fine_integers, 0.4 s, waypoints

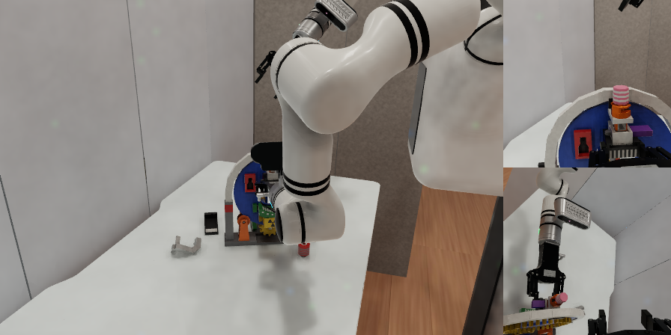R 373 -61 369, 34 72 -61, 77 17 62, 48. L 339 9 169, 40 -88 -25, -91 -42 2, 40. Camera 117 763 515, 32 -88 -37, -94 -34 0
37298,-6082,36921,-14427,-23171,-13349,4829,33947,927,16850,17463,-11018,13310,3986

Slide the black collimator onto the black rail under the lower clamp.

37305,-6089,36924,-14447,-23178,-13344,4753,33953,803,16876,17546,-11194,12995,0
